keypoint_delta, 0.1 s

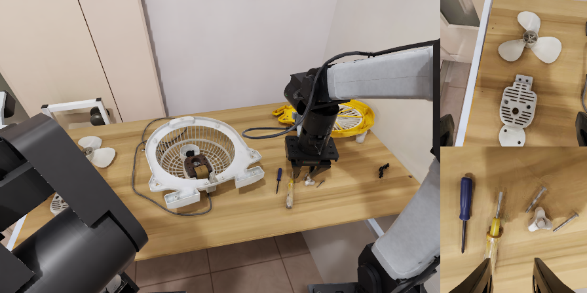R 179 479 412, -1 100 3, 100 1 -5, 34. L -386 341 354, -19 75 63, 95 -1 30, 97. Camera 538, -2 68 73, 100 4 0

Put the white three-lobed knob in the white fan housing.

R528489495485498490490500540 L500500500504500501496500498
